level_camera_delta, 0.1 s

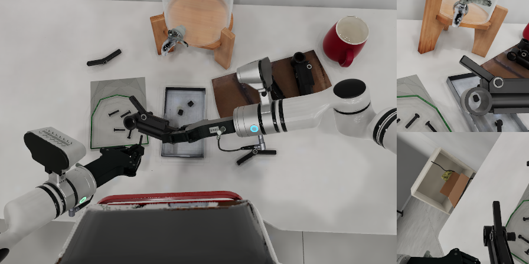R -52 664 197, -90 43 -4, 35 78 51, 30. L -126 700 174, 53 65 55, 83 -28 -47, 7. Camera 796, 0 96 29, 100 0 0

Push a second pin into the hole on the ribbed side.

R500500500500500500470 L511498499500500499493
